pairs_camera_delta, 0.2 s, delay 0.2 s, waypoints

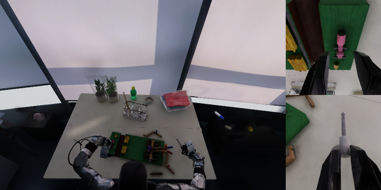R 296 389 1018, -36 -17 92, 91 -27 31, 12. L -241 373 995, 2 47 88, -98 -15 10, 33. Camera 1073, 3 -69 -73

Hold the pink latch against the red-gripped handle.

R: position x=+8 y=-8 z=-6 rotation rx=+0.5 ry=+0.3 rz=+1.1 grip=-12 | L: position x=+0 y=+0 z=+0 rotation rx=+0.0 ry=+0.0 rz=-0.1 grip=+1
